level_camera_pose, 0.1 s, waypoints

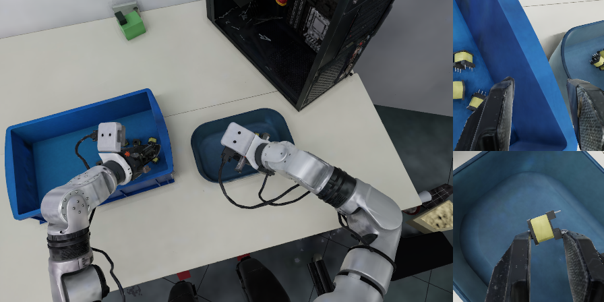R 17 669 269, -56 72 42, 45 -16 88, 17. L -167 636 257, 43 59 69, 88 -45 -17, 33. Camera 761, 0 93 37, 100 0 0
R504667317444572542545484588017 L458659314543559569588455483033

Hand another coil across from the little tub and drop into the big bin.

R497661314427561530502458591000 L474655309575541552563431463033
